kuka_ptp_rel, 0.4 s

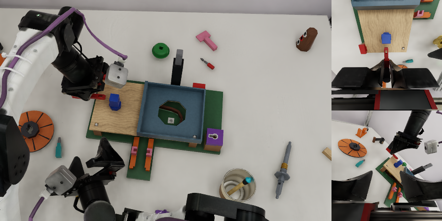R joints 78 130 68 65 55 -38, 254 166 104, 92 39 1, 31 -75 58, 89. L joints -13 122 113 -78 23 84, 406 180 109, -4 -39 -92, -99 12 0, 18. Camera -12 22 863, 44 -4 -90, -1 -100 4

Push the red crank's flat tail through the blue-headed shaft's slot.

R: GRIP(91.0)
L: PTP_REL {A1 0.00, A2 0.01, A3 0.12, A4 -0.10, A5 0.00, A6 0.01}
L: GRIP(0.0)
